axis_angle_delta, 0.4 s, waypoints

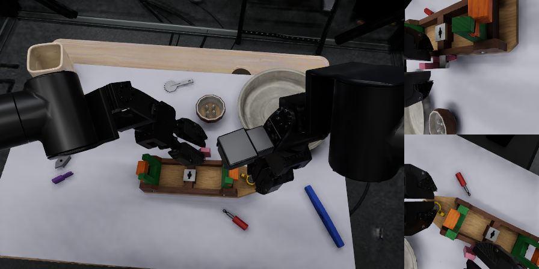R 350 -78 120, -13 16 -98, 90 43 -5, 4. L 420 45 87, -1 -63 -77, 100 -3 1, 17. Camera 155 21 759, 41 3 -91, 7 -100 0

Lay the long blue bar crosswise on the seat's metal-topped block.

right position: -1.7 -3.6 -0.1; rotation: 0.20 -0.09 -0.98 17.3
left position: 0.0 0.0 0.0; rotation: -0.52 -0.18 -0.83 0.1; gripper: 1.8
